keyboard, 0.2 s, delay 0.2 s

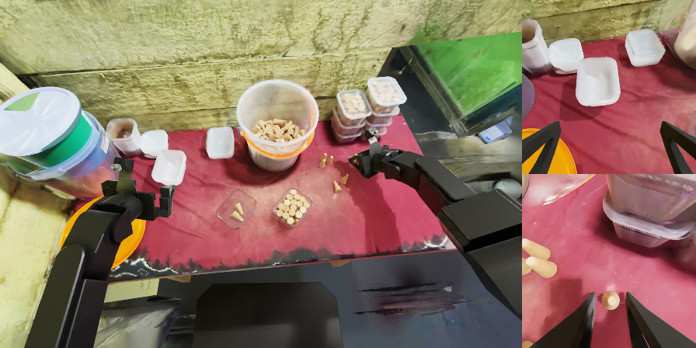R 307 635 414, -35 72 60, 87 0 50, 31. L -266 509 251, 10 61 78, 99 1 -13, 98. Base. Camera 654, 0 87 49, 100 0 0

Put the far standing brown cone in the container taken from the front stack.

R> a1 r1 w1 x17 L> z2
